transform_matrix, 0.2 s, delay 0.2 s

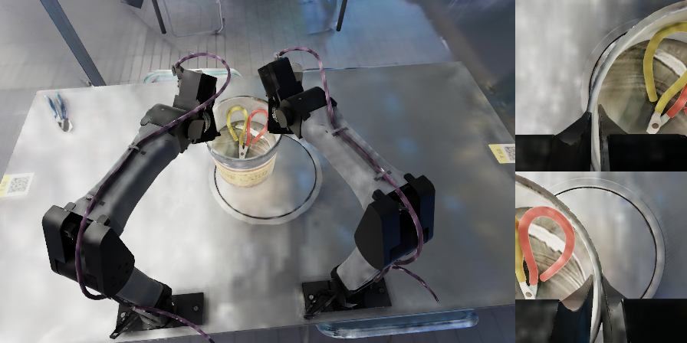R 385 -104 227, 69 -2 -73, -9 -99 -5, 6. L 386 87 223, 71 1 -70, 8 -99 7, 4. Camera -118 -16 835, 52 -3 -85, -9 -100 -2
right matrix: 0.721 -0.087 0.687 0.385 -0.098 -0.995 -0.024 -0.104 0.686 -0.050 -0.726 0.227; gripper: 0.006
left matrix: 0.700 0.082 0.710 0.386 0.107 -0.994 0.010 0.087 0.706 0.069 -0.704 0.223; gripper: 0.004

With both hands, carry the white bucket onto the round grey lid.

right matrix: 0.750 -0.056 0.659 0.391 -0.075 -0.997 0.001 -0.130 0.657 -0.051 -0.752 0.182; gripper: 0.000
left matrix: 0.717 0.146 0.681 0.390 0.136 -0.988 0.069 0.062 0.684 0.043 -0.729 0.183; gripper: 0.000
